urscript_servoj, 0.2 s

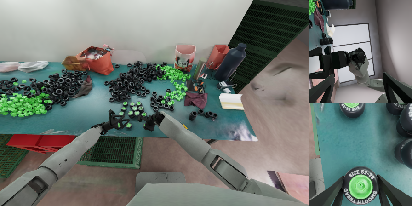R joints -19 -12 51 76 17 -39 46, 488 125 43, 9 48 -87, 98 -20 -1, 50. L joints 8 50 -41 -72 95 42 70, 478 255 194, 30 -93 23, -13 20 97, 75. Torso joints -193. Base. Head 0 56. Camera 162 60 867, 55 0 -83, 0 -100 0
servoj([-0.3353, -0.2112, 0.8849, 1.3322, 0.2996, -0.6889, 0.8094]) # right
rq_move(112) # right
servoj([0.1336, 0.8663, -0.7129, -1.2502, 1.6640, 0.7354, 1.2296]) # left
rq_move(41) # left
set_torso([-0.193])
set_base([0.000, 0.000, 0.0000])
set_head([0.0004, 0.9792])

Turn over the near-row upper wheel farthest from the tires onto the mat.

servoj([-0.3514, -0.1998, 0.8951, 1.3001, 0.3114, -0.6990, 0.8020]) # right
rq_move(230) # right
servoj([0.1575, 0.8835, -0.7592, -1.2505, 1.6838, 0.7220, 1.2324]) # left
rq_move(39) # left
set_base([0.000, 0.000, -0.0003])
